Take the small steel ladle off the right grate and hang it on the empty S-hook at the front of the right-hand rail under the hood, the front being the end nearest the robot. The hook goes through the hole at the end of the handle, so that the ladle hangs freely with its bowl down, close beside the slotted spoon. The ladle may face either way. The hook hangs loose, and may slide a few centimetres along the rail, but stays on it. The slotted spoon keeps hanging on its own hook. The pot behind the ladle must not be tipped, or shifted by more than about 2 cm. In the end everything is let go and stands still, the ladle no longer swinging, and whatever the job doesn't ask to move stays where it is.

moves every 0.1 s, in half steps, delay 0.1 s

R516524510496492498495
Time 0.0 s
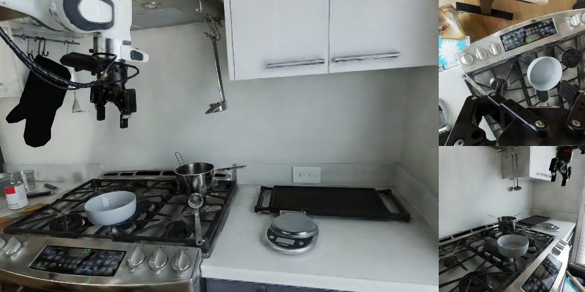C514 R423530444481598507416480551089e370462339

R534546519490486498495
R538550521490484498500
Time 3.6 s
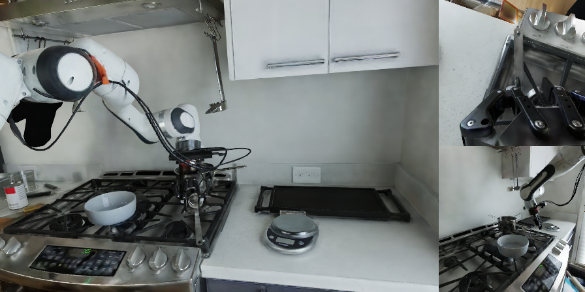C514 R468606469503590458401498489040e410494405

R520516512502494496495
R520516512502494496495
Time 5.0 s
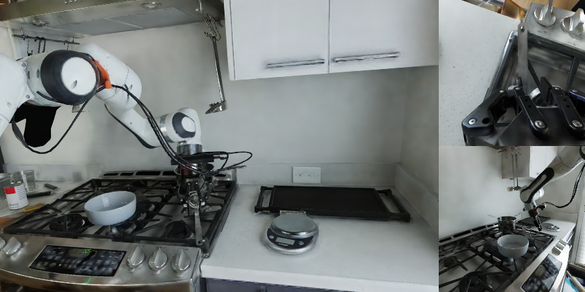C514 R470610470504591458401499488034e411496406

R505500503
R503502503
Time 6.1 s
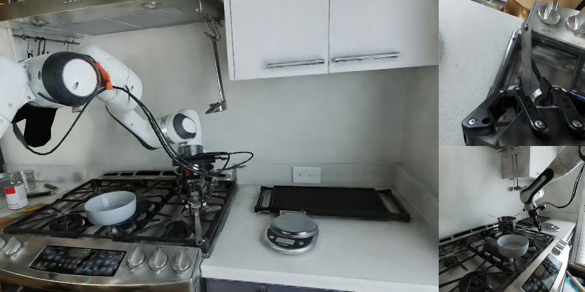C514 R471611470505591458401500487034e411497406

R500514500
R500516500
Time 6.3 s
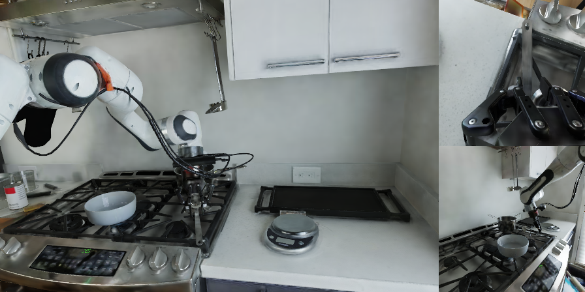C514 R471612470505591458401500487034e411497406

R500516500
R501514502
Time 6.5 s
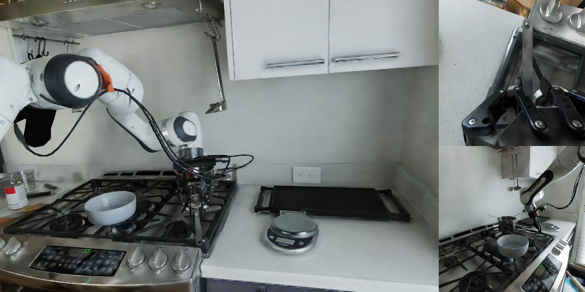C514 R471613470505591458401500487034e412498407

R501516502
R501518502
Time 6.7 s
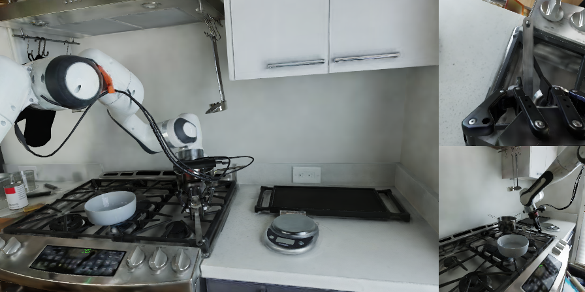C514 R471615470505591458401500487034e412499407

R500514500
R500516500
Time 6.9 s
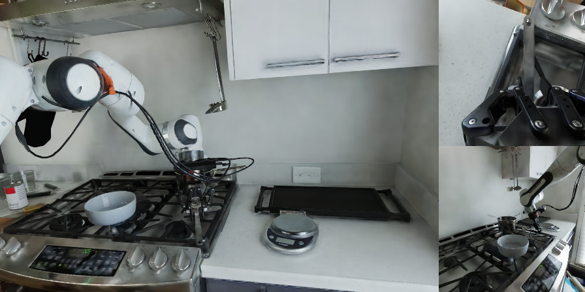C514 R471616470505591458401500487034e412499407

R500516500
R500512500
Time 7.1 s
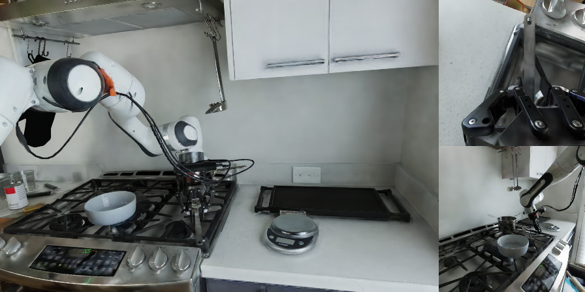C514 R471617470505591458401500486034e412500408

R500514500
R500514500
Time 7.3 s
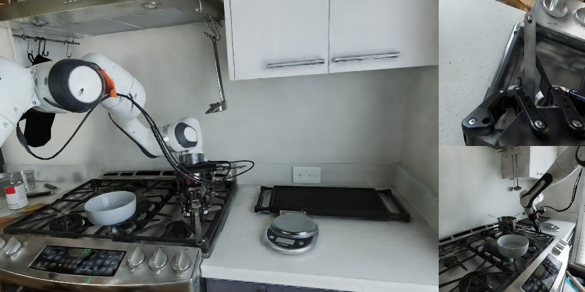C514 R471618470505591458401499486034e412500408

R500512500
R500512500
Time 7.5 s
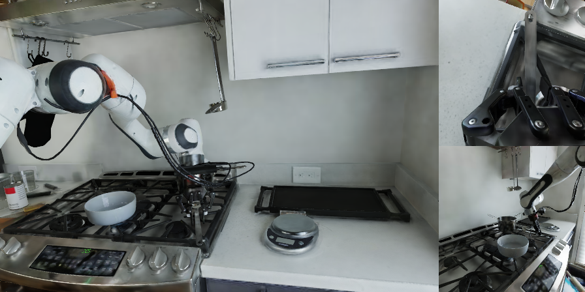C514 R471619470505591458401499486034e413501408

R500510500
R500506500
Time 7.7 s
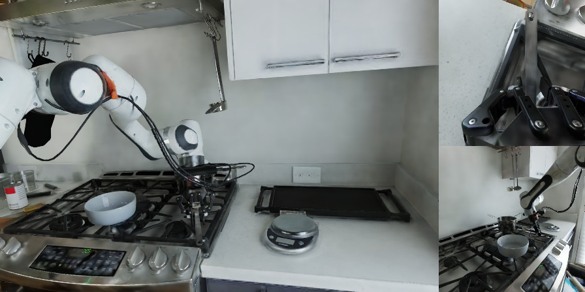C514 R471620470505591458401499486034e413501408

hold
hold
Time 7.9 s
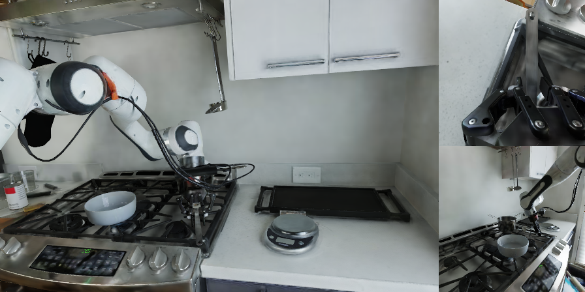C514 R471621470505591458401499486034e413501409

hold
R500500500499504498466
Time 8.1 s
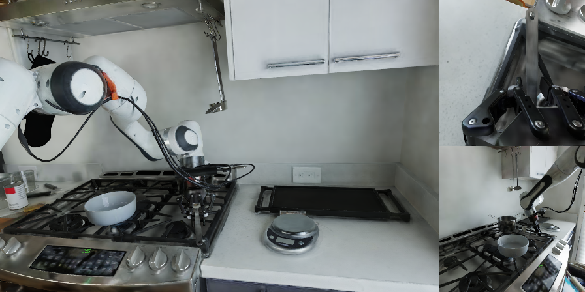C514 R471621470505591458401500486034e413501409

R500500500499504498466
R499500498499504498469
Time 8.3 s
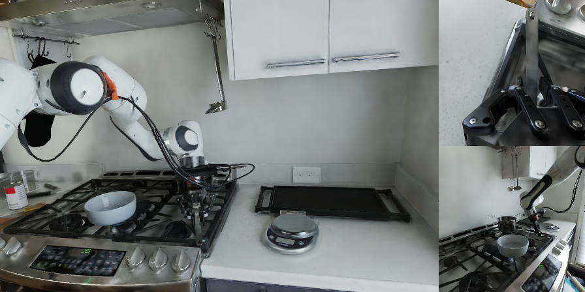C514 R471621470505591458401500486027e413501409

R499500498499502498479
R497500500499502498483
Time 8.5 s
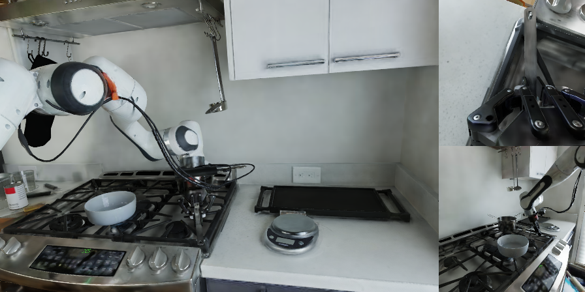C514 R471621470505591458401500486018e413502409

R497500500499502498483
R499500498499502498483
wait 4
R499474498
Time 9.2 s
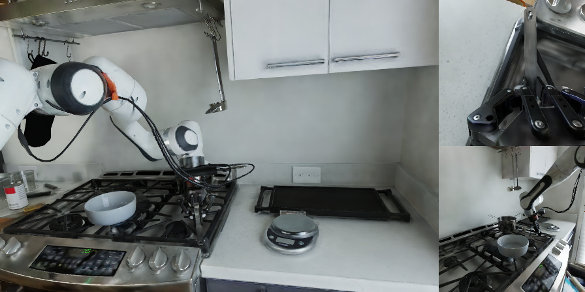C514 R471621470506591458401500486017e413502409

R499450498
R497418500497496497490
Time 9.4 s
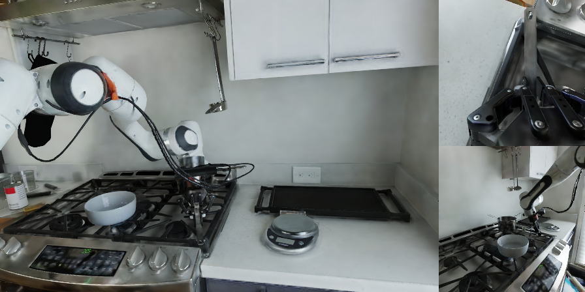C514 R472620471506591458401501487017e413501409

R492392496493492495490
R485372497488482489490
